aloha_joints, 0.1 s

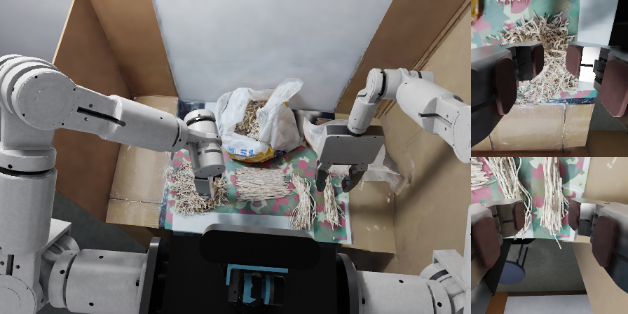R joints 39 99 87 83 8 60 -3, 359 -271 132, -23 -4 -97, 1 -100 4, 69. L joints 145 -99 -133 -101 -133 41 17, 330 125 124, 0 0 -100, -100 4 0, 40. Camera -27 34 1266, 38 1 -93, 8 -100 2
[2.525, -1.733, -2.316, -1.760, -2.315, 0.712, 0.295, 0.39, 0.673, 1.728, 1.517, 1.448, 0.133, 1.039, -0.053, 0.68]

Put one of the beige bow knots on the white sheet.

[2.525, -1.733, -2.316, -1.760, -2.315, 0.712, 0.295, 0.45, 0.673, 1.728, 1.517, 1.448, 0.133, 1.039, -0.053, 0.69]
